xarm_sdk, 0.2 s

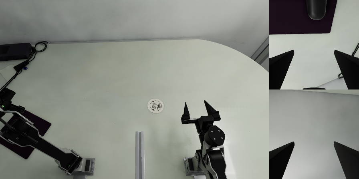R 241 -271 215, 100 7 -2, -7 100 -6, 88. L 262 636 150, 30 13 -95, 33 91 23, 88. Camera -106 8 897, 53 1 -85, -1 -100 -1
right.set_servo_cartesian([241.2, -270.9, 214.6, -105.8, 86.4, -102.0])
right.set_gripper_position(850)
left.set_servo_cartesian([261.9, 636.3, 150.0, 166.1, 13.1, 156.7])
left.set_gripper_position(850)

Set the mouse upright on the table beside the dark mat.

left.set_servo_cartesian([227.2, 677.2, 97.6, 174.7, 12.2, 158.6])
